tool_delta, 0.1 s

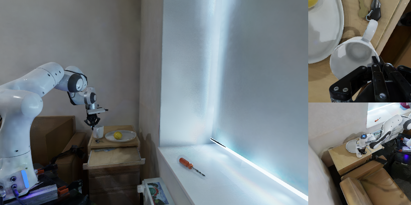R -498 422 1452, 5 100 3, -80 6 -60, 6. Camera 550, 0 13 99, 100 -2 0

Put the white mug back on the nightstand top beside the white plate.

R499496504500499500494
